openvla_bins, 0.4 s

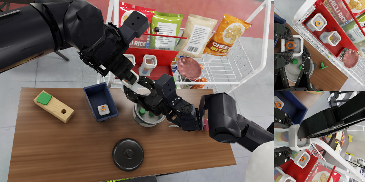R -27 -28 703, -68 -42 61, 69 -66 31, 40. L -29 -45 657, 19 21 96, 73 62 -28, 24. Camera 747, 25 -44 -86

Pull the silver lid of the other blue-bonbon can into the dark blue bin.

128 128 128 128 128 128 67 129 128 128 129 127 128 16
